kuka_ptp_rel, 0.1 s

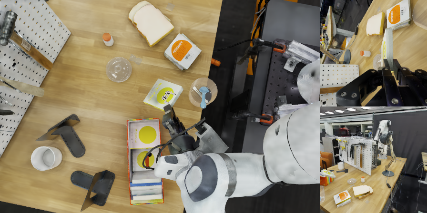R joints 46 25 0 -126 -60 111 40, 452 191 184, 41 -75 -52, -54 27 -80, 12. Camera 455 297 1063, 3 -13 -99, -98 -21 0

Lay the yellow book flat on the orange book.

PTP_REL {A1 -0.94, A2 1.14, A3 -0.63, A4 1.57, A5 2.01, A6 -1.33, A7 0.35}
GRIP(0.0)
